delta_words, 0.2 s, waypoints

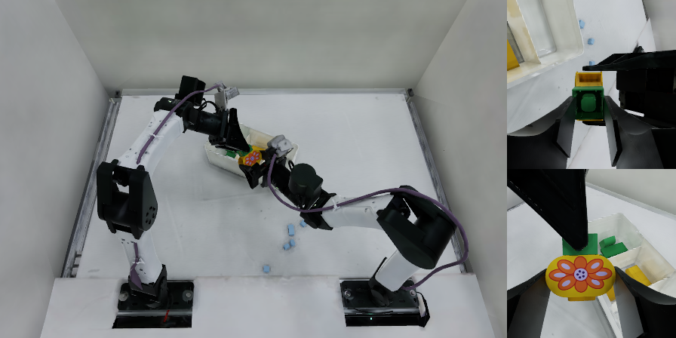R -5 778 499, -69 0 73, 73 4 69, 63. L -30 756 528, 85 52 9, 50 -74 -44, 31. Camera 969, 0 86 52, 100 0 0

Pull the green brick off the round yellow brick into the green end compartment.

R up 1 tipaway 0 close 41 L tipaway 0 close 31
